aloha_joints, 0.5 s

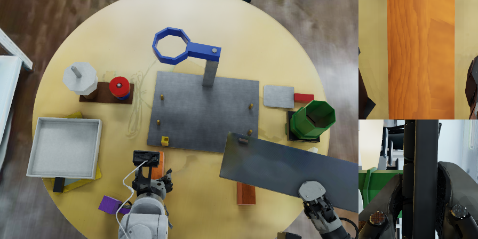R joints -127 -23 83 -105 -132 42 -10, 338 -282 170, 82 58 -1, 0 1 100, 22. L joints 104 -88 -57 -114 101 36 -54, 329 112 51, 65 8 -76, 12 -99 -1, 73. Camera 221 22 918, 31 5 -95, 16 -99 0
[1.812, -1.537, -0.998, -1.987, 1.768, 0.636, -0.934, 0.61, -2.213, -0.409, 1.450, -1.840, -2.311, 0.730, -0.175, 0.18]

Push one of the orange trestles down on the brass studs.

[1.817, -1.550, -1.009, -1.988, 1.768, 0.621, -0.937, 0.00, -2.213, -0.409, 1.450, -1.840, -2.311, 0.730, -0.175, 0.00]
